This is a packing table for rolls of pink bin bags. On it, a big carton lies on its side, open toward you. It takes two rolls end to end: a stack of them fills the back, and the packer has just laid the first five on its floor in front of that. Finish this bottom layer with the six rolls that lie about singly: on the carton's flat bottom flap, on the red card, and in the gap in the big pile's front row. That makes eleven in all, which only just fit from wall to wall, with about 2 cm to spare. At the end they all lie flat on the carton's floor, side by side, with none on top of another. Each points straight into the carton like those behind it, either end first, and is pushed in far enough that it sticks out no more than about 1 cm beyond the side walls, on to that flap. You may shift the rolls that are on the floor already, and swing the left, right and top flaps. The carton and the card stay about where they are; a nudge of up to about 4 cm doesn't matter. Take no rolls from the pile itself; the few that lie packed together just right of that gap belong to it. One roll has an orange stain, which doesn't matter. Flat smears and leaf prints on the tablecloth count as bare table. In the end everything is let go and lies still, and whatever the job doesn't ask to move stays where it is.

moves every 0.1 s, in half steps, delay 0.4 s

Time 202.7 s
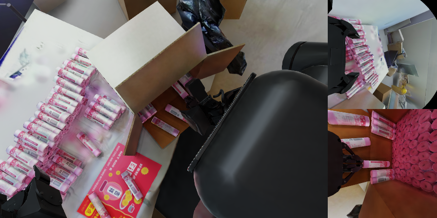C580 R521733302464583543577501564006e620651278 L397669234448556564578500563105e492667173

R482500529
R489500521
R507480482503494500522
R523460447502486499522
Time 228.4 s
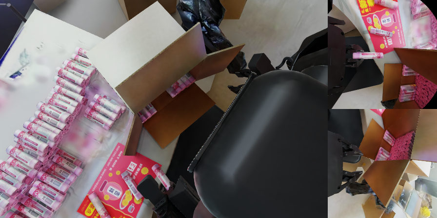C580 R559701311445577532550500587050e611601345 L502714219494595530575484564023e546646145

L492514549508498504490e488520514
L487526598514498509490e476540534
L490532641520498510490e463558554
L495530668521498511490e449566569
L502526677518500514490e440566579
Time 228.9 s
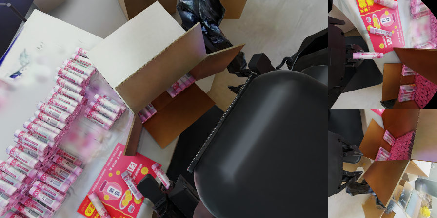C580 R559701311445577532550500587050e611601345 L502715222493595531575484564023e545647146

L512520674514500515490e433560587
L519516657509502516490e430550586
L521514630505502516490e434538578
L517512598501502517490e441526568
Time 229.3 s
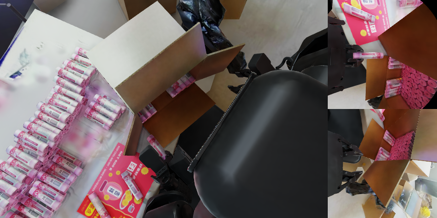C580 R559701311445577532550500587050e611601345 L498721250483589543574483565023e537658156

L513512566499502516490e453516551
L508510537499502511490e470508530
L505506514e487504513
L502500503
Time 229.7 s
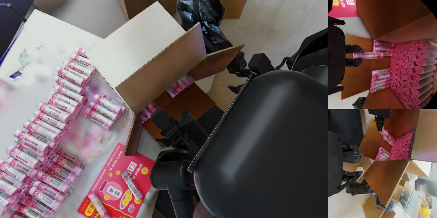C580 R559701311445577532550500587050e611601345 L500724280471583547575489565023e524667172

hold
hold
hold
L493518510
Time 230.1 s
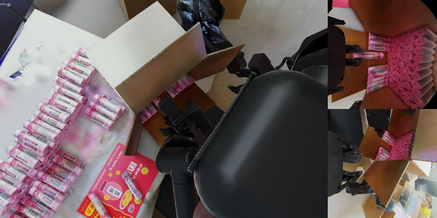C580 R559701311445577532550500587050e611601345 L502725286466582547576495564023e518669179

L485536519
L474538512
L471532505e454504505
L478518501500500500514e454502500
L490508500
L503502500500500500512
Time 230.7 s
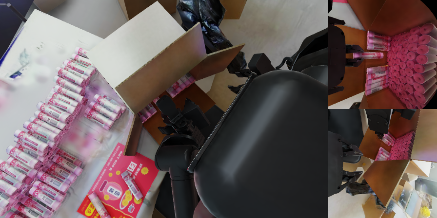C580 R559701311445577532550500587050e611601345 L500729289467582547577494564023e516669180

L502502499500500500505
L525480473500500500496e488498471
L550456447500500500495e496494445
L542482466502502499479
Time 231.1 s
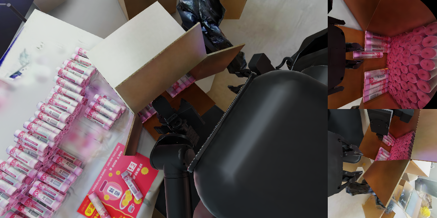C580 R559701311445577532550500587050e611601345 L497732289467582547577494564034e511670180

L521518491502502499481
L494530505498500501481
L487526513497500500490
L475510529500500500495e472504529
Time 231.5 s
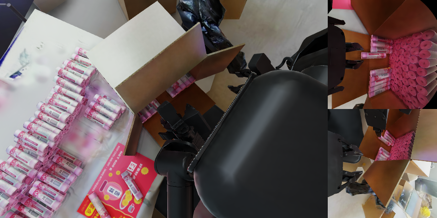C580 R559701311445577532550500587050e611601345 L502728283466582547576495564030e510669176

L467504533e464502532
L465500537
L470500536
L499476488500498500521
